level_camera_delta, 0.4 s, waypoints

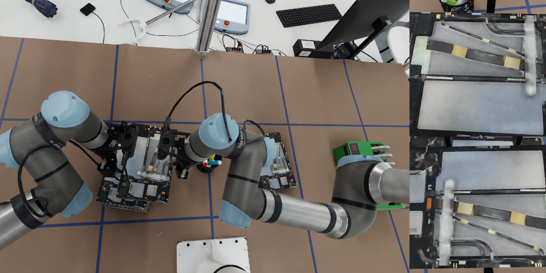R 41 772 213, -24 97 1, 9 1 100, 0. L -131 782 226, 24 97 -5, -8 -3 -100, 88. Camera 980, 16 92 37, 99 -17 0

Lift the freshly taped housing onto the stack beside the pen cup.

R460505491499502502500 L470507496500504498500
